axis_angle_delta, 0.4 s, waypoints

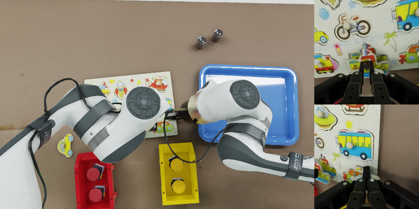R 498 -65 19, -6 42 -90, 9 -90 -43, 2. L 461 60 43, -10 14 -99, -12 -99 -13, 12. Camera 423 -11 867, 14 0 -99, 0 -100 1

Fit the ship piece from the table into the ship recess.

right position: 0.1 0.0 -1.4; rotation: -0.30 -0.95 -0.02 0.9; gripper: 0.1
left position: 0.1 0.1 -0.7; rotation: -0.60 0.01 -0.80 0.2; gripper: 0.0
